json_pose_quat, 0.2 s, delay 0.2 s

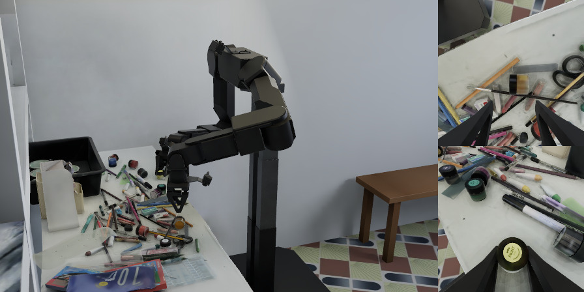R 460 42 20, 56 67 -49, 77 -64 -1, 32. L 487 441 75, -1 0 -100, 31 95 0, 51. Base. Camera 832 1854 806, -30 -89 -34, -95 32 0
{"right": {"position": [0.460, 0.042, 0.020], "rotation": [0.216, -0.783, -0.363, -0.456], "gripper": 0.032}, "left": {"position": [0.487, 0.441, 0.075], "rotation": [0.004, -0.157, -0.988, 0.001], "gripper": 0.051}, "base": [0.000, 0.000, 0.000]}

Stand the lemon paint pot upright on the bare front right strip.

{"right": {"gripper": 0.022}, "left": {"position": [0.495, 0.441, 0.072], "rotation": [-0.010, -0.154, -0.988, 0.004], "gripper": 0.052}}
